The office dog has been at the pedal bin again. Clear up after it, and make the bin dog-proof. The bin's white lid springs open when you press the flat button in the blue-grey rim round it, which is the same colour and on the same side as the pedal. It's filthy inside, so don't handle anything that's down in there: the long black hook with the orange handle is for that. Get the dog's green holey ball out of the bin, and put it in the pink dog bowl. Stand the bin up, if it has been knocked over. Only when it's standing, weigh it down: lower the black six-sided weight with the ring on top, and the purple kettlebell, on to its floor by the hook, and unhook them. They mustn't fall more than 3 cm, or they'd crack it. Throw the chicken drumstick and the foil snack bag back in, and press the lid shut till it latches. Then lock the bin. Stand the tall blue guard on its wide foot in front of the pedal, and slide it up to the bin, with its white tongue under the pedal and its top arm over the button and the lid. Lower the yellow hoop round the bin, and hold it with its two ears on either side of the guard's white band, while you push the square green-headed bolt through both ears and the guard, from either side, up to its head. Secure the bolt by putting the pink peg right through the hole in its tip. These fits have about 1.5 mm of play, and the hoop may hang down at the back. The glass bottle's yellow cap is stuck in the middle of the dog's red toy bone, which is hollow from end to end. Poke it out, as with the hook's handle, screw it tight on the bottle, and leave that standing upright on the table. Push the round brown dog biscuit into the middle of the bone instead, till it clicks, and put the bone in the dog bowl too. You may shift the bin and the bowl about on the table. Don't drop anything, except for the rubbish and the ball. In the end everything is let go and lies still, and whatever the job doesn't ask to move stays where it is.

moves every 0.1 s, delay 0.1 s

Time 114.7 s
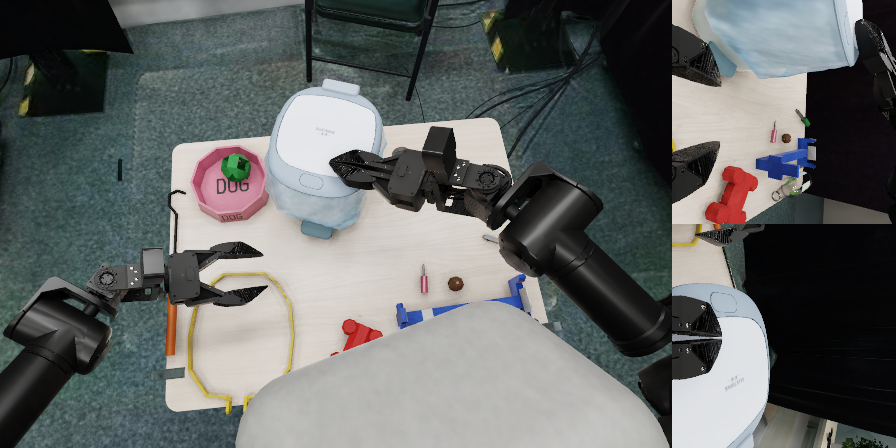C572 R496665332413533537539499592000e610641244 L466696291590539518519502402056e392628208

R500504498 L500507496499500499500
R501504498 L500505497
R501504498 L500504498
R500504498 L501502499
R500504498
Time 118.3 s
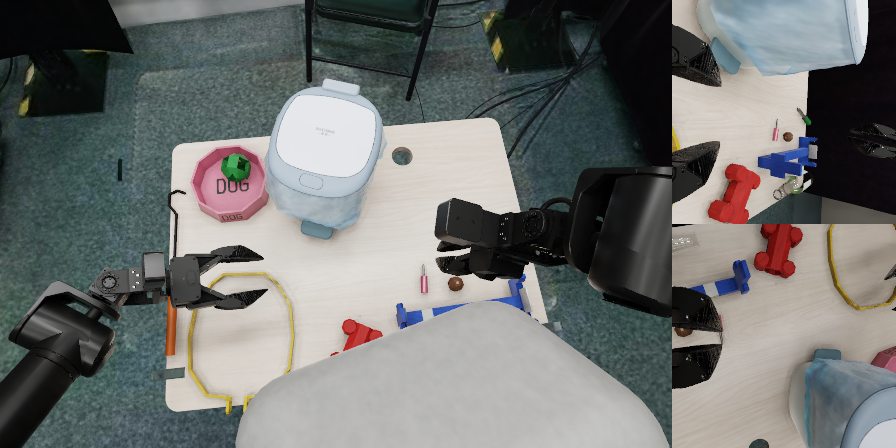C572 R543676294467593515519490598012e629610254 L466698290591538518519501402056e393629207

R513516486498495491531
R517521485498494488526
R511519484497493490520e493495514
R511519485497493490510e492487520
R515523487498494488500
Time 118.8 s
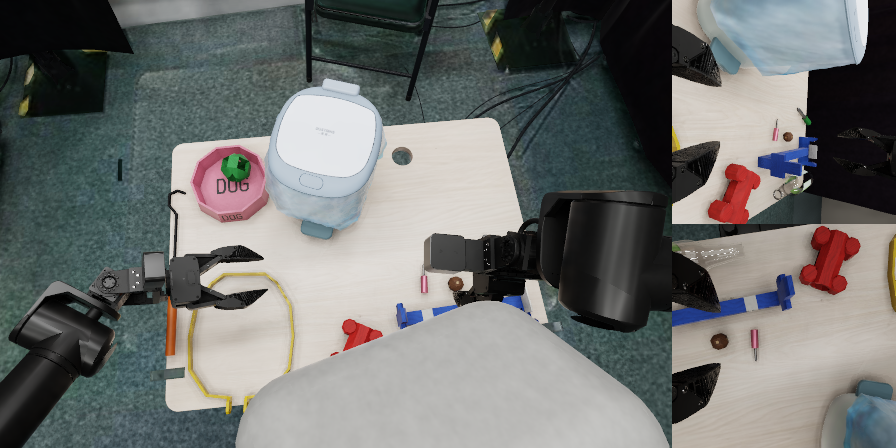C572 R552687286487599509506492600053e626607260 L466698290591538518519501402056e393629207

R514520489498494490500
R514521490498494489500
R513524489498494489500
R512522490497494489500
R508512495499497494500e486493516
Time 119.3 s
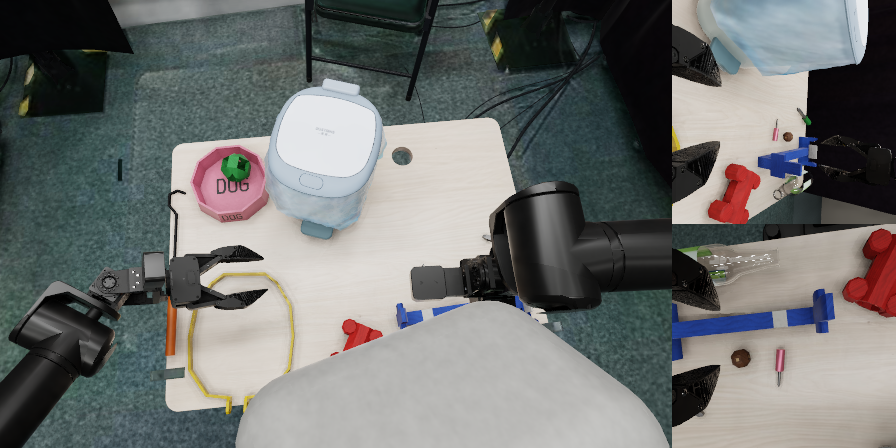C572 R560699280506600505494496600056e619603270 L466698290591538518519501402056e393629207

R505510497499498495500
R505511498499497495500
R503512496499497495500
R504510495499498496500
R503508497499498497500
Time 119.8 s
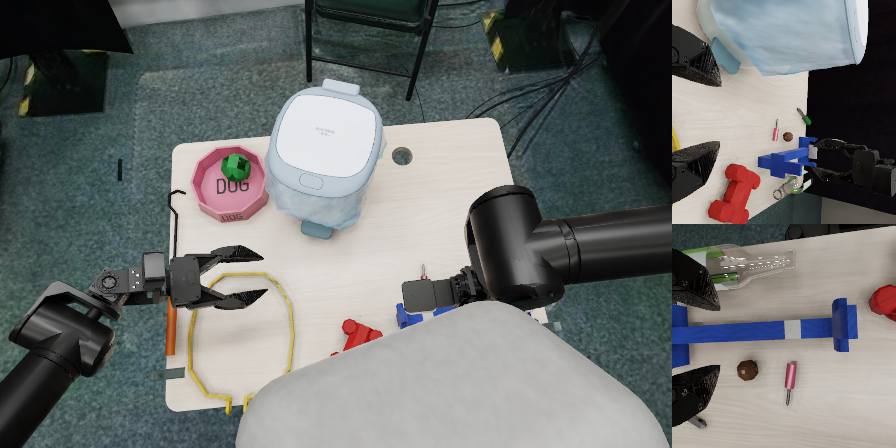C572 R563705278515599503490498599056e612604276 L466698290591538518519501402056e393629207

R502506499500498498500e490493510
R501505499500499498500e490490511
R502504501500499497500
R501504500
R501504499500499498500
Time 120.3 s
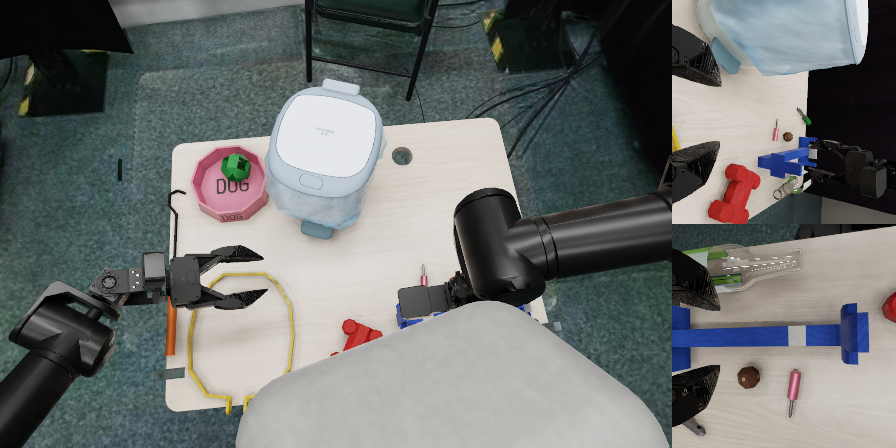C572 R564708277520598503487500599056e607602280 L466698290591538518519501402056e393629207

R501504499e491489509
R498502499e493487508
R502499504
R499499502
hold
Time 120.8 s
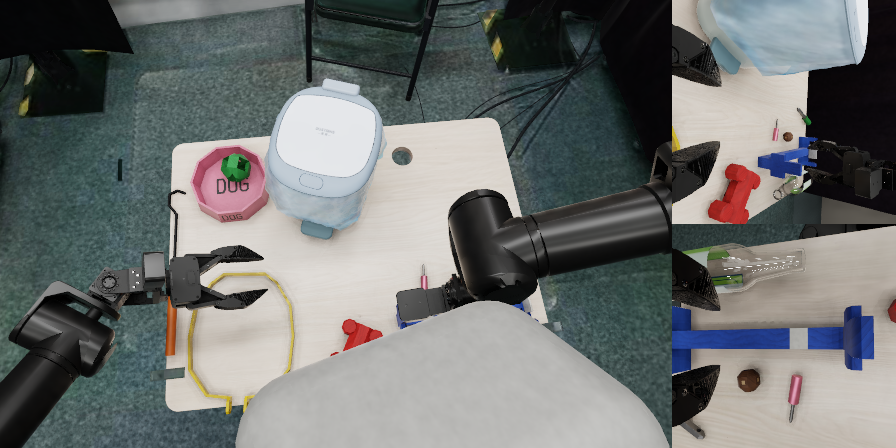C572 R565709276522598502487500599056e605600282 L466698290591538518519501402056e393629207

R498499501
R498499501
R498499501
R498499501
R498499501
R498499501
R498499501
R498500501
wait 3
R501511501 L508511500
R503523501 L517523500
R507528497 L524527504
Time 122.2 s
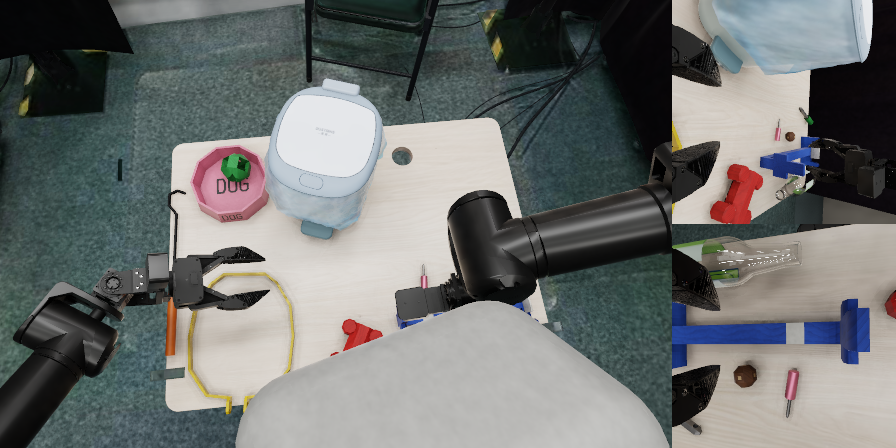C572 R564710277521598504486499599056e605600282 L467699290591538518519501402056e393630208

R507527496499499500500e492501504 L525526508
R505516497e492494506 L516514507
R508509500 L506504504
R505510501 L499499503
R505513500 L499499503
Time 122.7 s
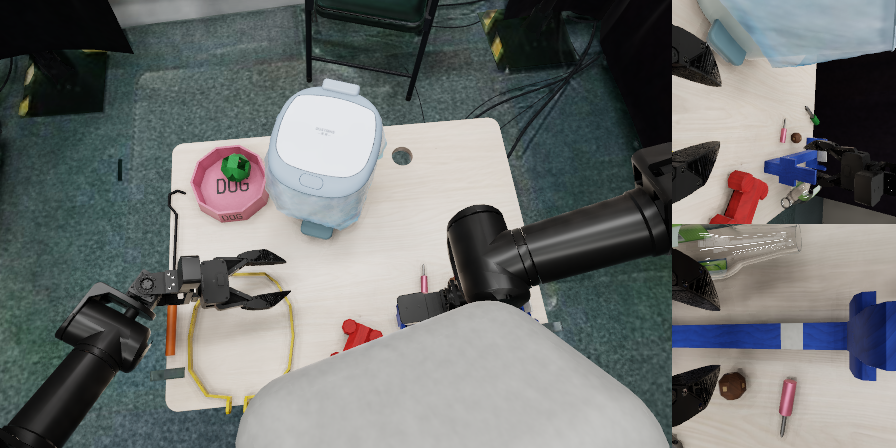C572 R566720277520598504486499599056e602601283 L476709291591538517518500402056e401639210

R505514497 L500499502
R503508497499500499460e494501503 L500498502
R502503497499500499460e495498503 L500498502
R501500500500500499460 L499499502
R502500502500500500469 L499499502
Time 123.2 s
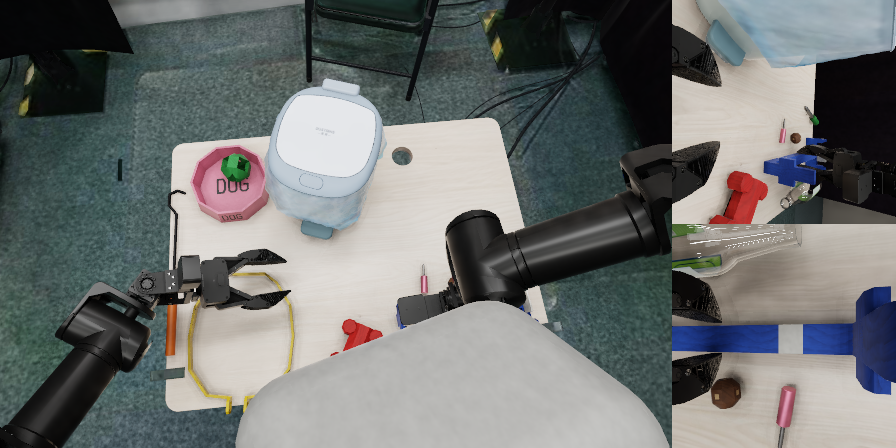C572 R567725276521598503485500599031e601602284 L476709291591538517518501402056e401639211

R501501501500500500475 L499499502
R501501501500500500475 L499499502
R501500500500500500475 L499499502
R496486502500500503490 L499499502
R491472503499500505490 L499499502
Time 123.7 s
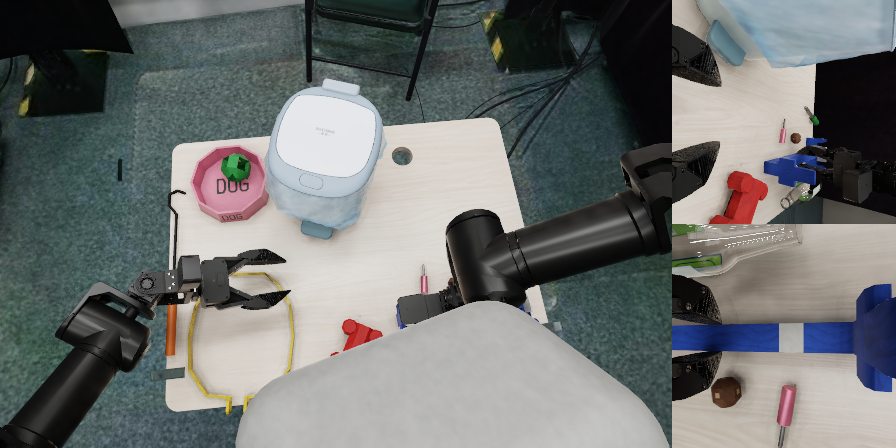C572 R567725277521598503485500599026e600602284 L476709291591538517518500402056e401639211

R489464505499500507490
R492475504500500505490
R487478505500500508490
R479476505498500512490
R480475508499500512490
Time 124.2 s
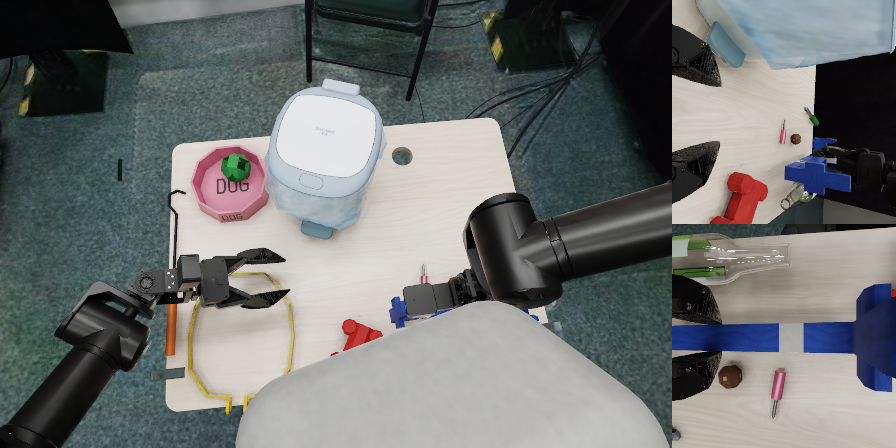C572 R560711278507600500485501599026e609591281 L476709292591538517519501402056e401639211

R478479508499500513490
R473481507498500516490
R482487506499500511490
R483487506498500511490
R474484505497499516490e521502478
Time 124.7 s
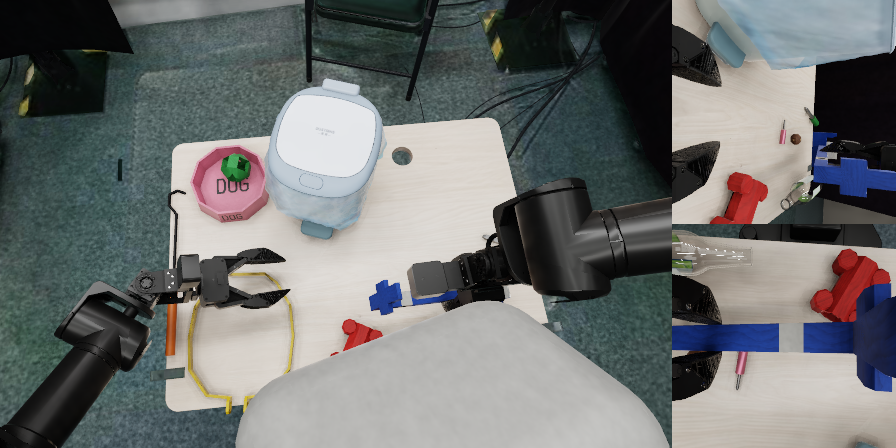C572 R549703281486599498485500599026e618584275 L476709292591538518519501402056e401639211

R482487507499500511490e517504482
R483488506499501511490
R473484505497500516490
R482488507498500512490
R482490507499500511490
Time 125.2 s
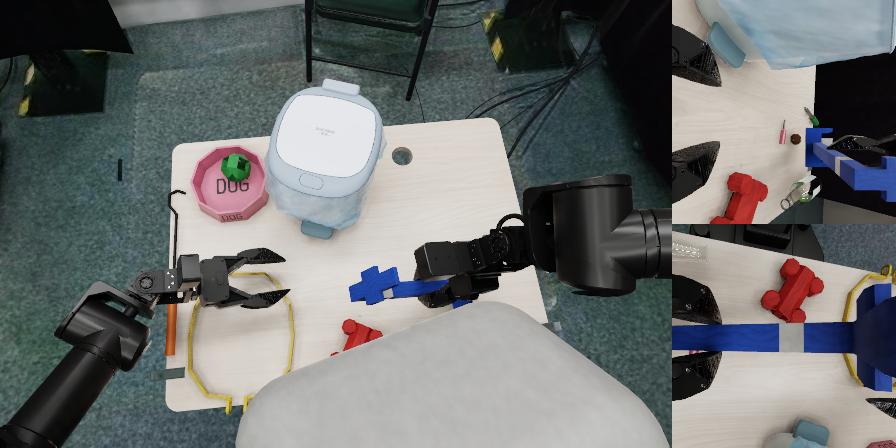C572 R536695283460592493484501599026e626585266 L476709292591538518519501402056e401639211

R474486506498500516490
R481490505498500511490
R483494507498500511490
R472491506497499516490
R469494507497500519490
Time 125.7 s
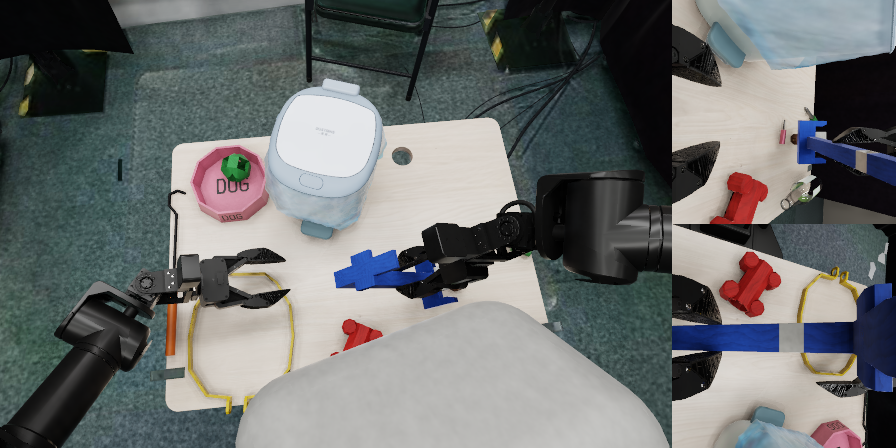C572 R526690286443581490483500599026e628588264 L476709292591538518519501402056e401639211

R469498508497500519490e494526504
R469503506496500519490e490531507
R468505507496499519490
R468507506496499518490
R468507507497500518490
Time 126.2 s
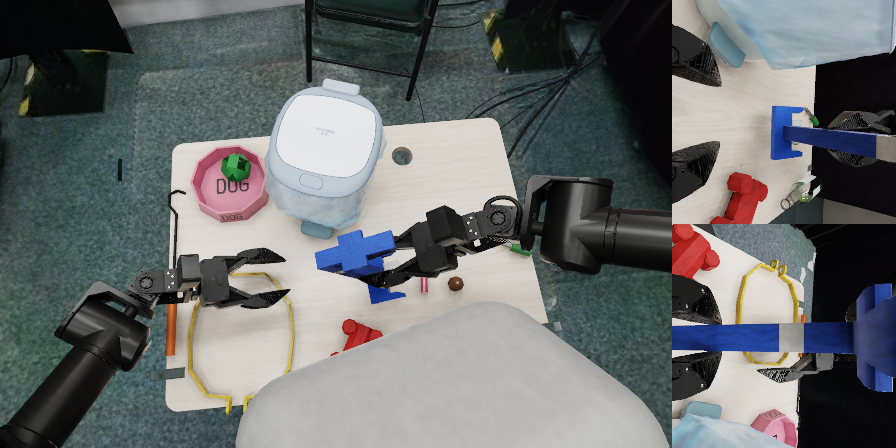C572 R508687290418556486482500598026e623600267 L476709292591538518519501402056e401639211

R468507505497499519490
R468507505496499519490
R470510506496500517490e465550499
R475511505497500515490e466547494
R480509504498500512490
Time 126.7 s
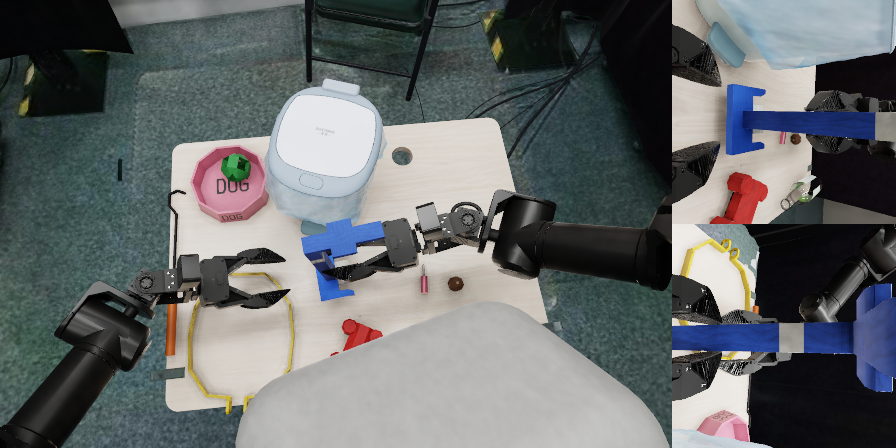C572 R491690293404523482481500598026e607621271 L476709292591538518519501402056e401639211

R488511502499500506490
R495512501
R499511500
R499508500500500502490
R498505499
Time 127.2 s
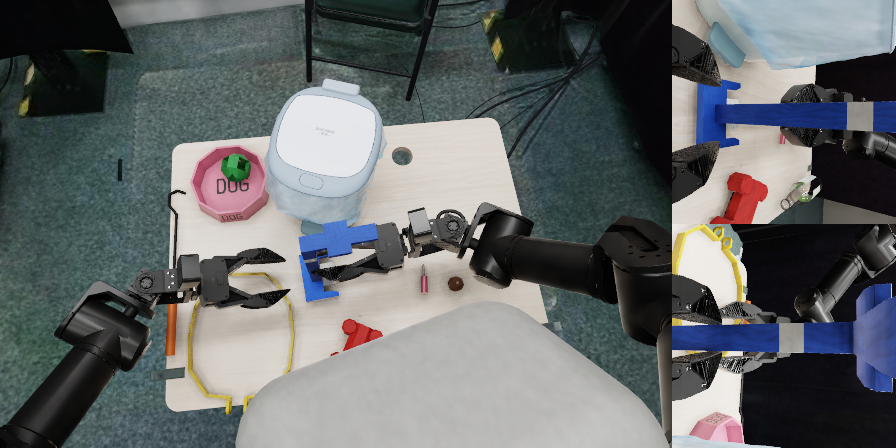C572 R487696294403515482482500598026e597632268 L476709292591538518519501402056e401639211

R499504499
R499503499
R499502500
R499503499
R499503499
